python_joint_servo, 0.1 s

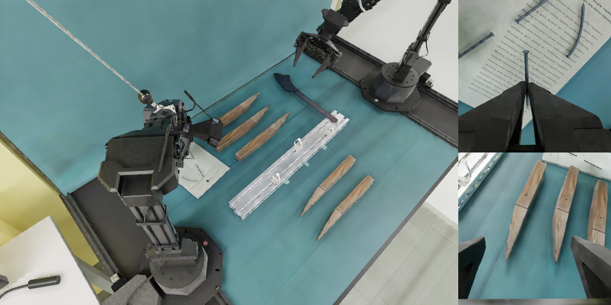R joints -71 1 48 82 73 -150, 200 -192 150, -22 92 -31, 93 29 21, 65. L joints 52 0 36 0 55 98, 241 282 64, -1 1 -100, -69 72 1, 1. Camera -211 496 792, 42 -37 -83, -66 -75 0
right.servo_j([-1.239, 0.020, 0.845, 1.438, 1.271, -2.622])
right.gripper.move(0.065)
left.servo_j([0.910, 0.003, 0.621, 0.007, 0.959, 1.709])
left.gripper.move(0.001)

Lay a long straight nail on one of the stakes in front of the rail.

right.gripper.move(0.066)
left.servo_j([0.789, -0.041, 0.633, 0.004, 0.991, 1.557])
left.gripper.move(0.000)
